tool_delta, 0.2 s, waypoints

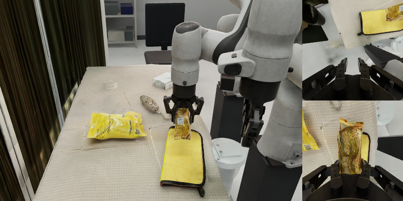R 111 512 760, 2 100 3, 99 -2 -11, 48. L 221 365 476, 0 100 1, 25 0 97, 29. Camera 641, 0 50 87, 100 0 0

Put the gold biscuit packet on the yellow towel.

R452501496502497503499 L500500500500500500499
